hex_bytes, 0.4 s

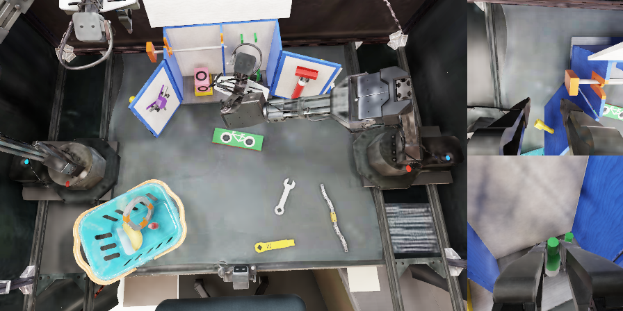R 41 690 440, 24 44 87, 96 0 -27, 9. L -271 521 446, 1 100 0, 100 -1 9, 32. Camera 814, -1 97 25, 100 1 0

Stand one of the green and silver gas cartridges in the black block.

7F87E585B800800800FFF8008008008008008007E5
